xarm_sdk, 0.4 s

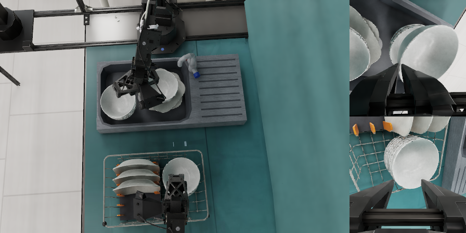R 25 -216 216, 3 38 -93, 5 92 38, 41. L -105 140 175, -24 -9 -97, -88 -40 26, 3. Camera 14 -285 1275, 2 29 -96, 100 -6 0
right.set_servo_cartesian([25.2, -215.9, 215.6, 157.7, 0.5, 176.9])
right.set_gripper_position(556)
left.set_servo_cartesian([-105.0, 140.0, 174.6, 165.2, 0.9, -66.1])
left.set_gripper_position(35)

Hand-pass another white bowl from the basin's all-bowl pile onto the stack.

right.set_servo_cartesian([3.2, -157.5, 295.5, 156.2, 0.9, 179.7])
right.set_gripper_position(582)
left.set_servo_cartesian([-30.6, 45.1, 247.2, 161.9, -0.8, -20.0])
left.set_gripper_position(0)
